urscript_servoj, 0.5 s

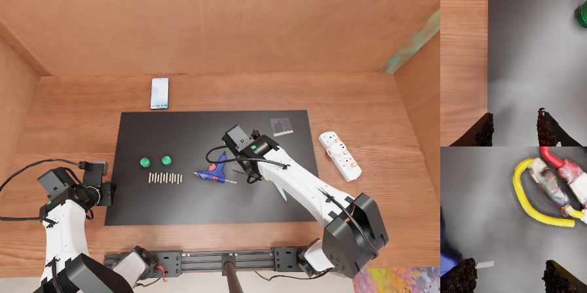R joints 37 101 73 -60 10 58, 291 -82 109, 17 -10 -98, -38 -92 3, 48. L joints 41 78 42 -37 15 38, 238 388 88, 40 -1 -91, -1 -100 0, 30. Camera 80 33 853, 36 -2 -93, -3 -100 1
servoj([0.6437, 1.7556, 1.2772, -1.0533, 0.1732, 1.0156]) # right
rq_move(129) # right
servoj([0.7072, 1.3531, 0.7314, -0.6402, 0.2648, 0.6569]) # left
rq_move(177) # left

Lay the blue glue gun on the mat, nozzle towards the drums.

servoj([0.6393, 1.7344, 1.2879, -1.0738, 0.1620, 1.0030]) # right
rq_move(128) # right
